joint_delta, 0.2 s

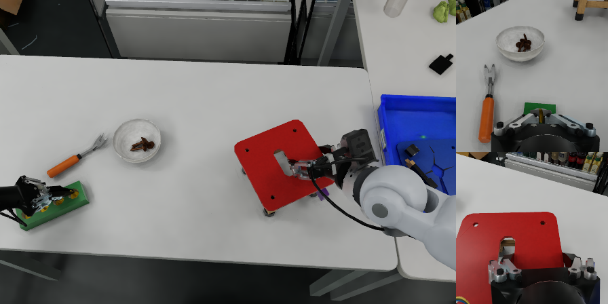R joints 28 31 -77 111 106 -31 29, 557 -129 140, 57 33 -75, 49 -87 -1, 76. L joints 21 -5 38 -81 -51 1 49, 462 422 44, 41 -57 -71, -82 -58 0, 5. Camera 167 14 896, 45 3 -89, 7 -100 0

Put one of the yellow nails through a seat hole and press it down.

R496513491468485508481459 L498500498500500502502495
